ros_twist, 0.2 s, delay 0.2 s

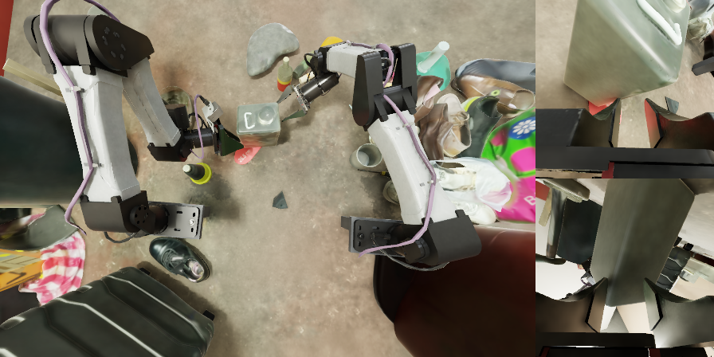R 365 5 145, -41 79 -45, -73 -58 -36, 52. L 254 144 132, 33 -87 -37, -72 -48 50, 34. Camera 67 5 741, 11 5 -99, 7 -100 -4

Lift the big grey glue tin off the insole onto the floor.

right_twist: {linear: {x: -0.034, y: 0.033, z: 0.016}, angular: {x: 0.09, y: 0.14, z: 0.02}}
right_gripper: {position: 0.051}
left_twist: {linear: {x: 0.036, y: -0.022, z: 0.038}, angular: {x: -0.05, y: -0.25, z: -0.13}}
left_gripper: {position: 0.034}
